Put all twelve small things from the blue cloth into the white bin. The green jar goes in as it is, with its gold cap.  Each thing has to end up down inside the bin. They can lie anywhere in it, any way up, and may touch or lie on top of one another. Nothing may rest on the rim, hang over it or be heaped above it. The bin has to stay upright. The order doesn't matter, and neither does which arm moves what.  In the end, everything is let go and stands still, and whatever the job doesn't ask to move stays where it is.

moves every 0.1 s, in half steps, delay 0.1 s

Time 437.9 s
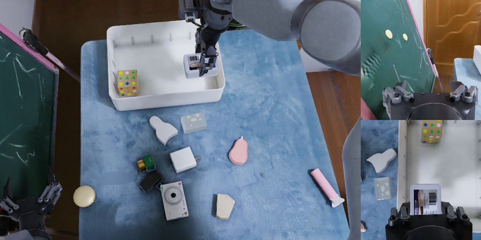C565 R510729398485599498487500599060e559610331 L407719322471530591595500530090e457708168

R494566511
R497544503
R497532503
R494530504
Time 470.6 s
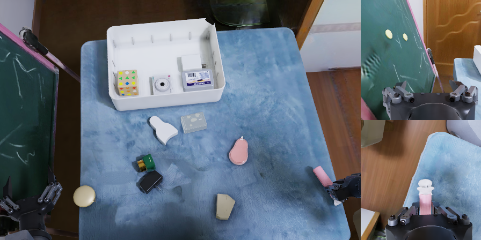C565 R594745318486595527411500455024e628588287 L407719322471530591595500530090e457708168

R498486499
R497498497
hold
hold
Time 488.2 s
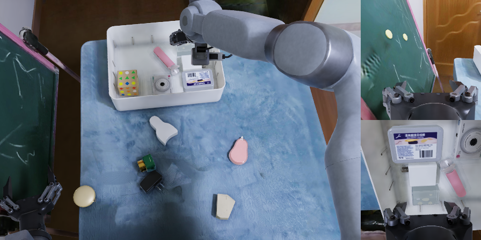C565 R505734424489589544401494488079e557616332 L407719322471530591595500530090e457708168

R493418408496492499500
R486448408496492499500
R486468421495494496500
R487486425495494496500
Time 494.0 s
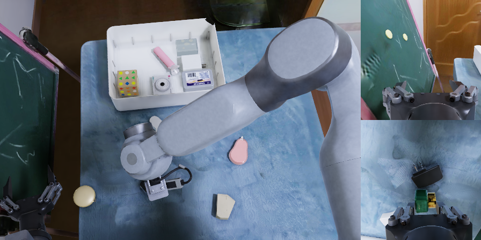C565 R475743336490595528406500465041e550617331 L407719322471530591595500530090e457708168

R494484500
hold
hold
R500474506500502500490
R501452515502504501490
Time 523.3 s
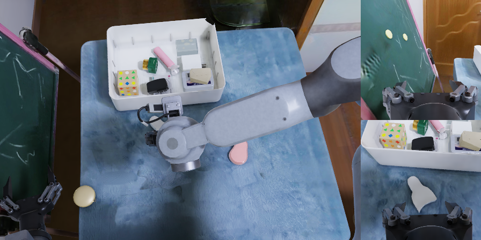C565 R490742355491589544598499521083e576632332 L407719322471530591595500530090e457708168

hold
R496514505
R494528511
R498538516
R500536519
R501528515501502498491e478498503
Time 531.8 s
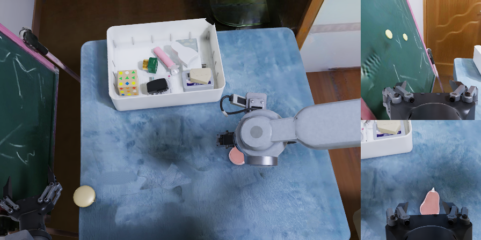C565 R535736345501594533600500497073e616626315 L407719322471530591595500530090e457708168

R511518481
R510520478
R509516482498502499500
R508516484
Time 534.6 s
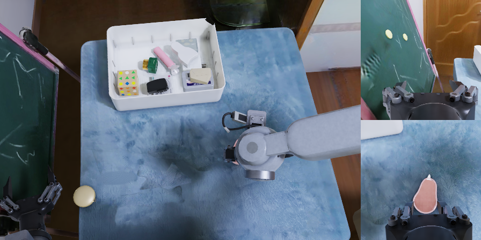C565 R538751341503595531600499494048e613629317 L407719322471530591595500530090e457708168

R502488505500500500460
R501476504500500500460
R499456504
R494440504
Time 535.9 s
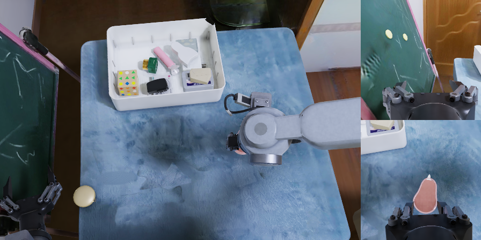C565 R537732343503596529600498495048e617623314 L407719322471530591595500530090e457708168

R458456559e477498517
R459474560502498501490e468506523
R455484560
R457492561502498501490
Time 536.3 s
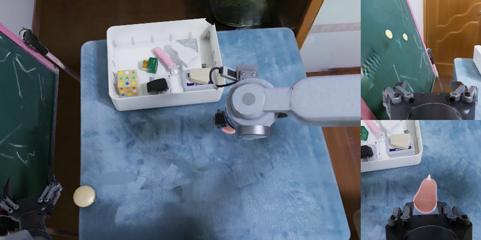C565 R528724354501595530600499498048e612622317 L407719322471530591595500530090e457708168

R457496561502496501490
R458500559
R457500561500498500490e460524524
R457500561500496500490e462532523
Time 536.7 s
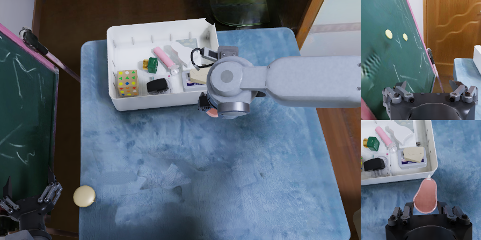C565 R518723366501595531600499502048e602622323 L407719322471530591595500530090e457708168

R457502561
R457502561502498501490
R458502559
R459504560500498500490e456528516
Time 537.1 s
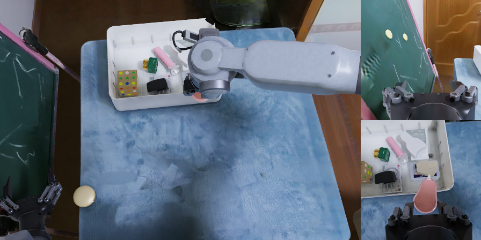C565 R511724376500595531600499504048e594626327 L407719322471530591595500530090e457708168

R457502561500496500490e454532515
R459506562
R457506561501498503490
R459510560
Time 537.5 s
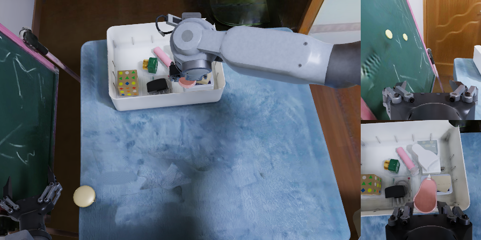C565 R502725387499595531600499507048e584630330 L407719322471530591595500530090e457708168

R465514562500498500490
R464522559
R468526559502498501490e443528505
R485518537e467522503
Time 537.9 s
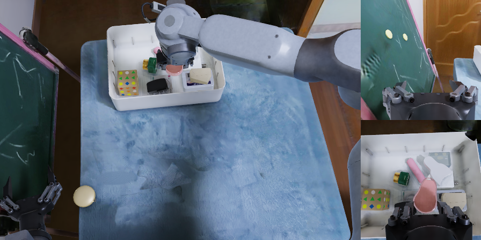C565 R493728399497595531600499510048e573633332 L407719322471530591595500530090e457708168

R492522529
R487526529
R487526523
R498524518
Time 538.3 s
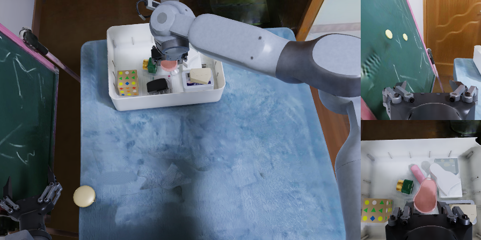C565 R490733405497595531599500510048e566637333 L407719322471530591595500530090e457708168

R501524515
R501524509501498498490
R502518507
R502516507
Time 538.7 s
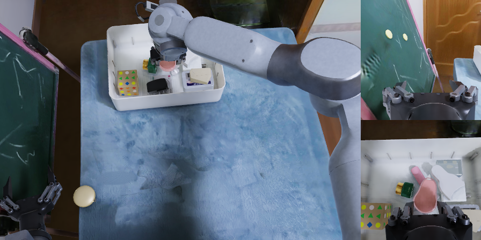C565 R489737407497595531599500511048e562639333 L407719322471530591595500530090e457708168

R501516509
R500516506e483496500
R502516507e483494500
R504506508501500498516
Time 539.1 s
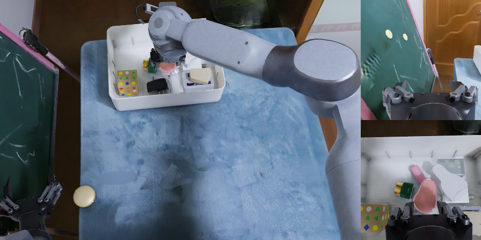C565 R489741408497595531599499511048e560639332 L407719322471530591595500530090e457708168

R502500505500502500516
R499498504500500500514
R499498504
hold
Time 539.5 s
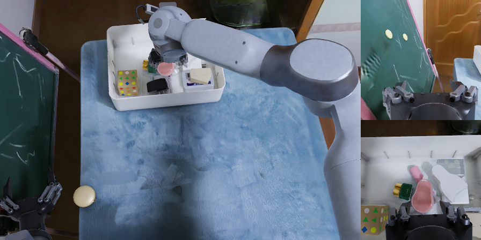C565 R489741408497595531599499511062e560639332 L407719322471530591595500530090e457708168

hold
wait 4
R501476492
R502452484
R492426463501492503500
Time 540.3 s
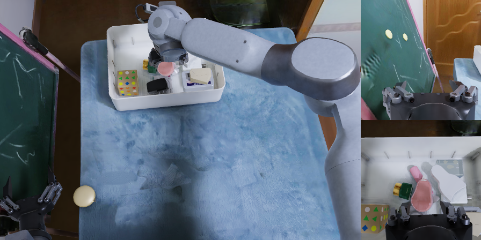C565 R490738407498595531599498511062e561637333 L407719322471530591595500530090e457708168

R482414445503480503500
R474432436502478505500
R470454436501480503500
R471476434501482503500
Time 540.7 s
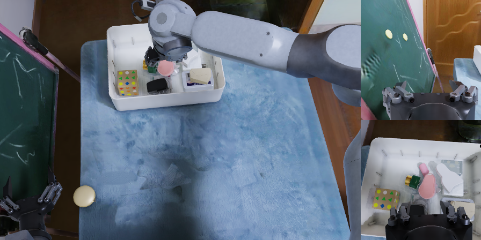C565 R487724396493594532597500524062e571629333 L407719322471530591595500530090e457708168

R469482433503482503500
R469494433501482503500
R465498432501480503500
R466504435501480503500
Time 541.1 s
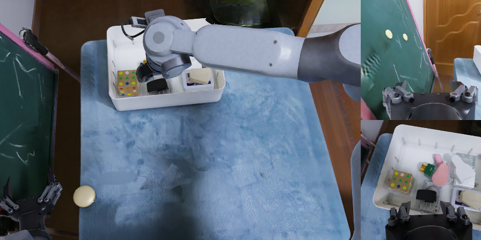C565 R481722385488594532594501535062e574627332 L407719322471530591595500530090e457708168

R468510435502480501500
R468514435502482501500
R465518432501480503500
R466520430501480503500
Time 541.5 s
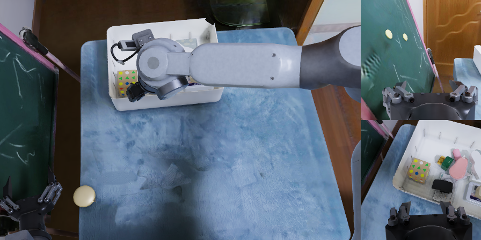C565 R474723373482593532588501547062e574627332 L407719322471530591595500530090e457708168

R469520432502480501500
R467518431502480501506e482486502
R467518433501480503506e480484501
R468514435502480501508
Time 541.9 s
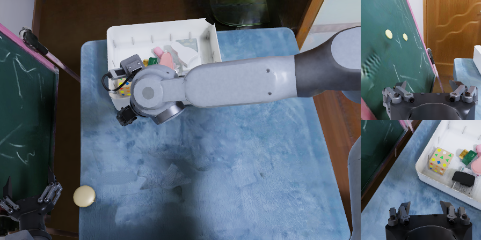C565 R467726360476592531581501559065e571628333 L407719322471530591595500530090e457708168

R470516436502480501505
R466516435501480503507
R469520432501480503505
R467518431501480503507e470492502
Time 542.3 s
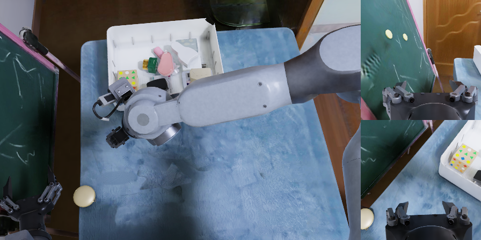C565 R460729347470591529570501571074e567627333 L407719322471530591595500530090e457708168

R467518431500480500505e464490500
R469514438502480501505
R469516438502482501500
R471520434502482501500
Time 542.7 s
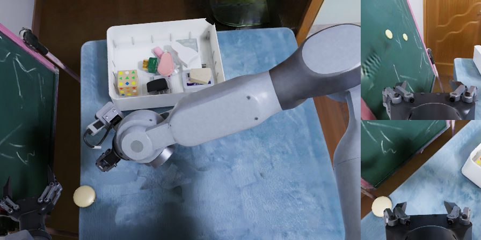C565 R454731336466590526561500579080e561627333 L407719322471530591595500530090e457708168

R467520433501482503500
R469520433499482502500e461502497
R470520436500484500500e457500495
R482510462502490501500
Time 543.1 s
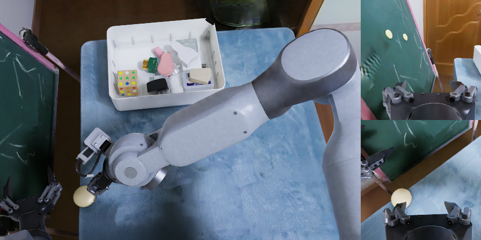C565 R446735322462590522550500587080e554629333 L407719322471530591595500530090e457708168

R486510469502492501500
R486516469500492500500
R484514467500492500500
R486514480
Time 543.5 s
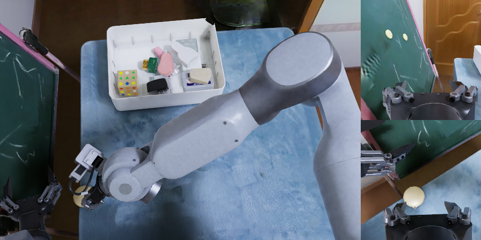C565 R443737316460589521544499590080e549630332 L407719322471530591595500530090e457708168

R486516485500496500500
R490518488
R493514491
R493512491499498502500
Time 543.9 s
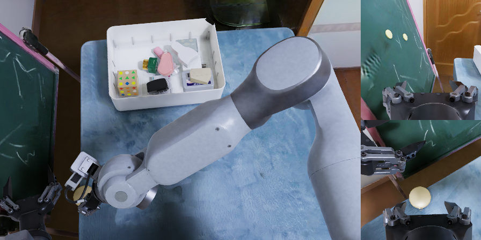C565 R440740314460589520542499591080e546631331 L407719322471530591595500530090e457708168

R493512491
R495514490500498500500
R493510491
R496506494
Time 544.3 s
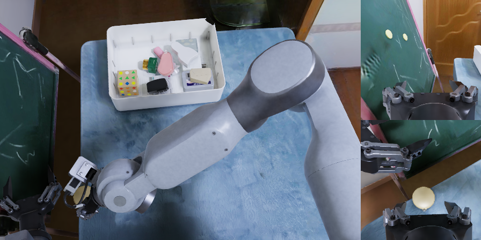C565 R439741313459589520541499591080e544632331 L407719322471530591595500530090e457708168

R501504498
R501504498
hold
hold
hold
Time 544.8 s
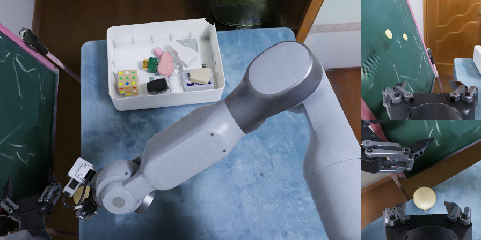C565 R439742312459589519541499591080e543633331 L407719322471530591595500530090e457708168

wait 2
R494516504
R487530508
R487538508
R484536509
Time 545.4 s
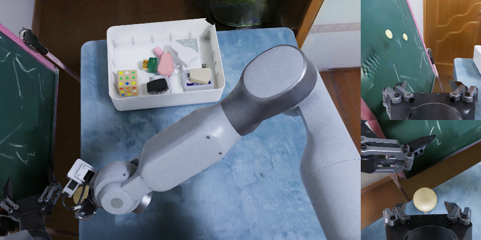C565 R437747313458589519541499591080e541636330 L407719322471530591595500530090e457708168

R489528507500500500490
R492520506500500500490
R497510503500500500460
R497504501500500500460
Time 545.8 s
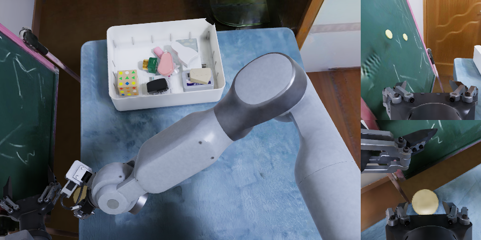C565 R435751314459589519541499591068e539638329 L407719322471530591595500530090e457708168

R500500500500500500460e494490500
R500498500500500500460e494488500
R504488499500500500460
R505478498500500500460
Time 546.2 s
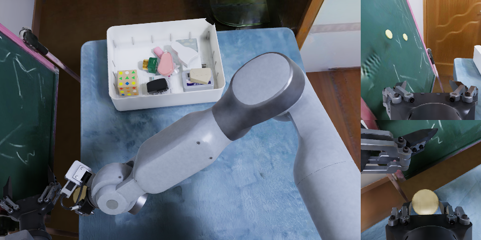C565 R435751314458589520541499591057e539637329 L407719322471530591595500530090e457708168

R508456496
R508438494
R503456497
R499482497
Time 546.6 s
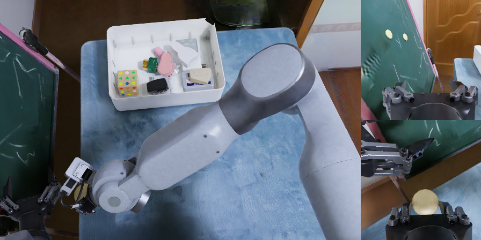C565 R437742314458589520541499591057e541633330 L407719322471530591595500530090e457708168

R501496496
hold
hold
hold
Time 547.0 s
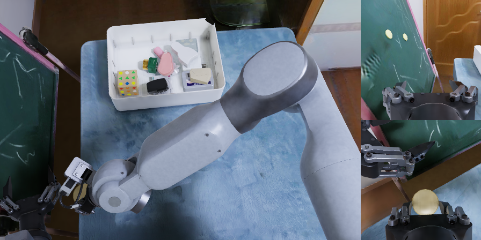C565 R437742313458589520541499591057e542632330 L407719322471530591595500530090e457708168

hold
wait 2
R511478500
R522454499
R531438526502506501490
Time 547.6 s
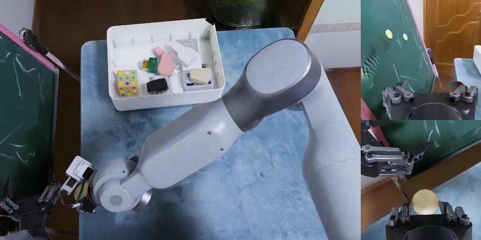C565 R439738313459589520541499591057e545629331 L407719322471530591595500530090e457708168

R536436549501508503490
R530452564503508503490
R521468565503508503490
R518482564501508503490
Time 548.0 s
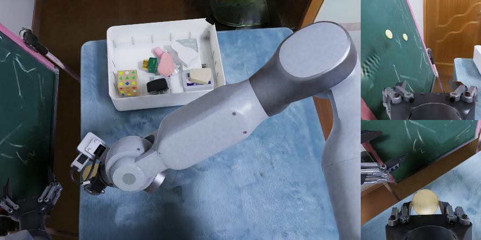C565 R445729323459588523546498589057e554623332 L407719322471530591595500530090e457708168

R517484572504508501490
R515488576504508501490
R516492574504508501490
R519496577504510501490
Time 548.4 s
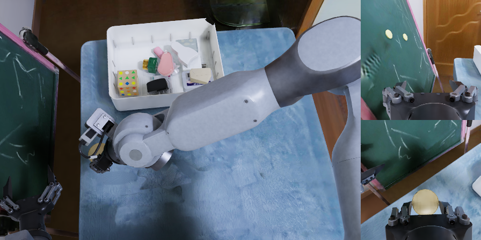C565 R448726336459587526551498586057e559621333 L407719322471530591595500530090e457708168

R517494576502510501490
R515494578502510501490e511482498
R514492579503510503490e507480498
R517494578504510501490
